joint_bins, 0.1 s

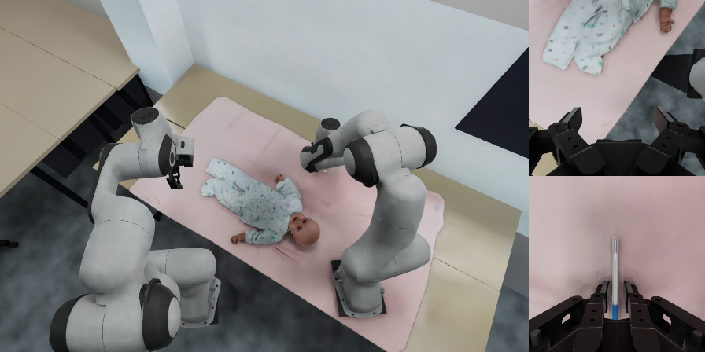R joints 10 23 0 -138 1 160 81, 484 -224 23, 0 1 -100, -89 45 1, 18. L joints 1 -41 1 -154 0 112 46, 325 321 311, -1 -1 -100, -100 -1 1, 85. Camera -172 34 1244, 46 -1 -89, -5 -100 -2

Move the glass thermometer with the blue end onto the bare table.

128 128 128 128 128 128 128 52 128 128 128 128 128 128 128 255
